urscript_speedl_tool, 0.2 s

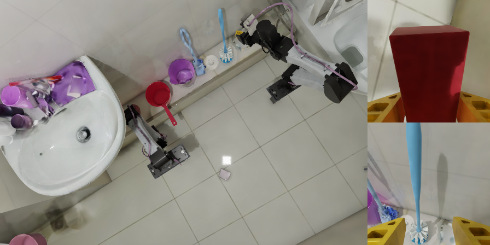R 64 1242 526, -63 49 60, 69 0 73, 44. L -443 1707 49, -40 91 7, -73 -36 59, 43. Camera 1665, -16 98 9, 99 16 0

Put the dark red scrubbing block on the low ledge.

speedl(in_tool([0.000, 0.000, 0.000, 0.00, 0.00, 0.00]), a=5) # right
rq_move(134) # right
speedl(in_tool([-0.071, 0.182, -0.152, -0.54, -0.15, 0.41]), a=5) # left
rq_move(255) # left
